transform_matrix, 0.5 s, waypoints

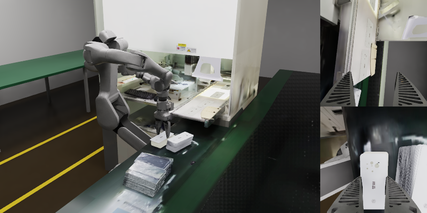R 385 -34 51, 0 2 -100, 95 -31 -1, 67. L 360 248 259, 93 -4 -38, 38 2 93, 118. Camera 962 -1666 876, -32 88 -34, 94 34 0
right matrix: 0.313 0.950 0.002 0.385 0.949 -0.313 0.022 -0.034 0.021 -0.005 -1.000 0.051; gripper: 0.067
left matrix: 0.028 0.378 0.925 0.360 0.999 0.021 -0.039 0.248 -0.034 0.925 -0.377 0.259; gripper: 0.118

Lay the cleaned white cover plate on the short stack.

right matrix: 0.309 0.951 0.008 0.393 0.951 -0.309 0.011 -0.028 0.013 0.004 -1.000 0.047; gripper: 0.063
left matrix: 0.028 0.379 0.925 0.360 0.999 0.020 -0.038 0.248 -0.033 0.925 -0.378 0.259; gripper: 0.120
